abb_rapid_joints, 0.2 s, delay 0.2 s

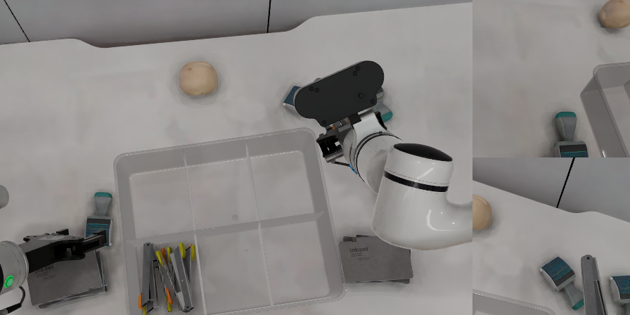R joints 59 96 40 79 33 -69 -125, 466 -124 119, 52 -1 -86, 28 -94 19, 29. L joints -16 -73 127 82 -89 -36 3, 358 249 79, 36 -42 -83, -20 -91 37, 54. Camera 162 54 939, 32 -3 -95, -10 -99 0
T_ROB_R: MoveAbsJ [58.7,96.3,40.3,79.4,33.4,-69.3,-125.2], vmax, fine, tool0;
T_ROB_R: g_MoveTo 29.5;
T_ROB_L: MoveAbsJ [-16.1,-72.8,127.2,82.2,-89.3,-35.7,3.0], vmax, fine, tool0;
T_ROB_L: g_MoveTo 54.2;

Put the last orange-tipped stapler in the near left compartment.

T_ROB_R: MoveAbsJ [55.6,97.7,47.4,79.8,34.8,-72.8,-112.7], vmax, fine, tool0;
T_ROB_R: g_MoveTo 12.5;
T_ROB_L: g_MoveTo 55.2;
